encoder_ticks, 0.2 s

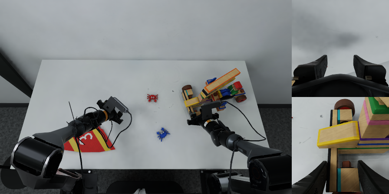R joints 8 86 -18 -9 -19 3, 306 -238 52, 69 17 -71, 24 -97 0, 47. L joints -20 91 -32 48 -12 -28, 325 145 54, 56 -34 -75, 64 75 14, 52. Camera -4 14 884, 42 -1 -91, 1 -100 1
2142,3026,1839,1951,1830,2087,47,1821,3083,1683,2599,1914,1729,52

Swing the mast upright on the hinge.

2202,3042,1813,2141,1809,1975,32,1821,3083,1683,2599,1914,1729,52
